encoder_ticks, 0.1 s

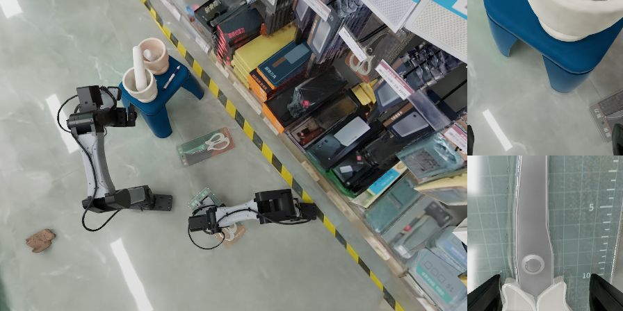R joints 102 105 63 -47 6 57, -49 -1 18, 10 3 -99, 71 -70 5, 64. L joints 13 78 99 -83 6 10, 280 356 312, 47 0 -88, 1 -100 1, 98. Camera -107 -101 1271, 26 4 -97, 6 -100 -3
3210,3246,2764,1509,2119,2691,64,2194,2932,3171,1100,2118,2167,98

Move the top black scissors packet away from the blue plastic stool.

3214,3221,2789,1470,2122,2694,69,2194,2932,3171,1100,2118,2167,98
